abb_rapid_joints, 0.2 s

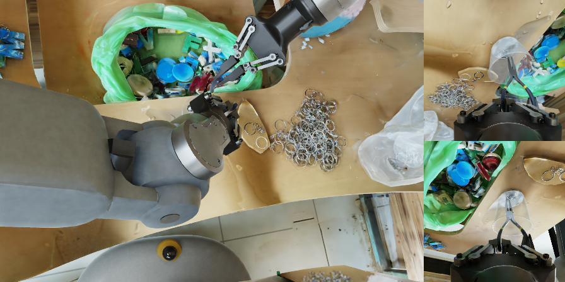R joints -135 -60 76 84 -119 -19 57, 406 -7 129, -36 61 -70, -84 -55 -4, 7. L joints 143 47 -83 -135 90 -14 39, 362 -31 121, 47 -54 -70, 83 54 14, 8. Camera 158 188 720, 23 -28 -93, -10 -96 26
T_ROB_R: MoveAbsJ [-135.0,-59.7,75.9,83.6,-119.2,-19.4,57.3], vmax, fine, tool0;
T_ROB_R: g_MoveTo 7.4;
T_ROB_L: MoveAbsJ [143.1,46.8,-82.7,-134.5,89.7,-14.0,39.2], vmax, fine, tool0;
T_ROB_L: g_MoveTo 7.9;

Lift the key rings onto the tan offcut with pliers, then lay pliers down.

T_ROB_R: MoveAbsJ [-135.0,-59.8,75.9,83.6,-119.1,-19.5,57.1], vmax, fine, tool0;
T_ROB_R: g_MoveTo 0.0;
T_ROB_L: MoveAbsJ [143.4,47.1,-82.7,-134.3,89.8,-13.7,39.3], vmax, fine, tool0;
T_ROB_L: g_MoveTo 0.0;
